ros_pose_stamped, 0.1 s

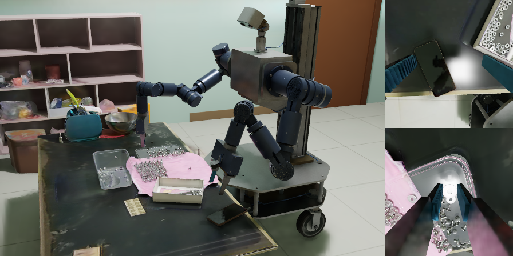R 524 -249 46, 1 1 -100, -38 -93 -1, 20. L 395 419 112, 30 -4 -95, -2 -100 3, 91. Camera 958 1674 848, -33 -88 -34, -94 35 0
right_pose: {position: {x: 0.5235, y: -0.2493, z: 0.0456}, orientation: {x: -0.981, y: 0.193, z: -0.006, w: 0.006}}
right_gripper: {position: 0.0199}
left_pose: {position: {x: 0.3952, y: 0.4186, z: 0.1121}, orientation: {x: 0.988, y: -0.007, z: 0.151, w: 0.017}}
left_gripper: {position: 0.0914}

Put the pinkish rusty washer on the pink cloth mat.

right_pose: {position: {x: 0.5216, y: -0.2285, z: 0.0462}, orientation: {x: -0.974, y: 0.227, z: -0.014, w: 0.008}}
right_gripper: {position: 0.0086}
left_pose: {position: {x: 0.3953, y: 0.4185, z: 0.1122}, orientation: {x: 0.988, y: -0.007, z: 0.151, w: 0.017}}
